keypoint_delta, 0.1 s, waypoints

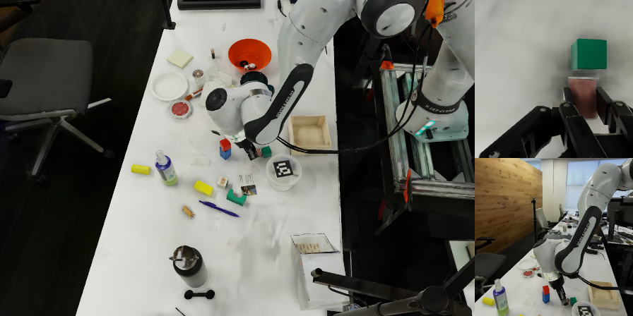R 66 1031 577, 34 94 6, 34 -7 -94, 28. Camera 1056, 1 88 47, 100 -1 0

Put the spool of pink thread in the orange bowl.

R482442522510497474491501526
